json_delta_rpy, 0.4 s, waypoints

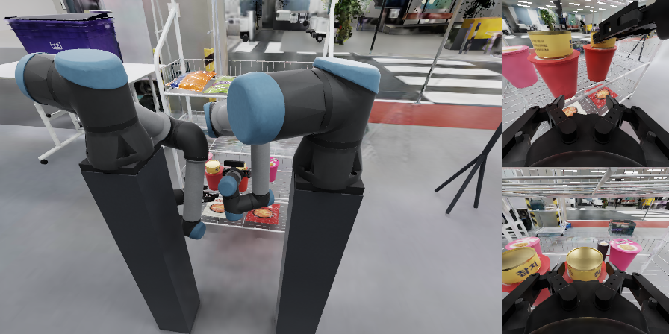R 527 59 -390, 93 0 -36, 1 -100 0, 85. L 444 193 -483, 75 -52 -41, -57 -82 0, 85. Camera -466 -144 323, 82 12 -57, 14 -99 0

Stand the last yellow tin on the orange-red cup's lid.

{"right": {"position": {"x": -24.3, "y": 1.2, "z": 6.7}, "rotation": {"roll": 0.1, "pitch": -0.2, "yaw": 0.1}}, "left": {"rotation": {"roll": 0.0, "pitch": -0.1, "yaw": 0.0}}}
